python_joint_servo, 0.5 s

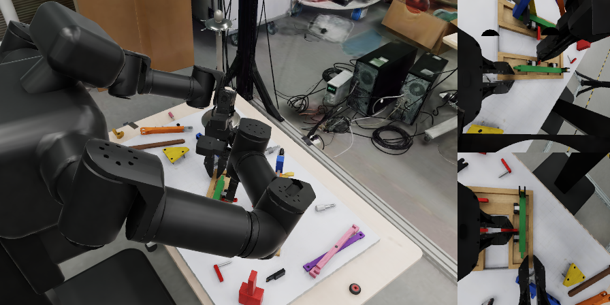R joints -61 -27 88 -93 11 24 74, 385 6 43, -12 12 -98, 73 69 0, 9. L joints -56 24 -69 -38 -5 -38 -84, 411 130 22, -36 -35 -87, -69 72 -1, 16. Camera -52 -630 977, 40 59 -70, 83 -56 0
right.servo_j([-1.062, -0.465, 1.544, -1.623, 0.190, 0.420, 1.291])
right.gripper.move(0.009)
left.servo_j([-0.983, 0.420, -1.203, -0.667, -0.079, -0.662, -1.462])
left.gripper.move(0.016)

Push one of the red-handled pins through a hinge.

right.servo_j([-1.061, -0.470, 1.545, -1.634, 0.192, 0.423, 1.289])
right.gripper.move(0.024)
left.gripper.move(0.000)
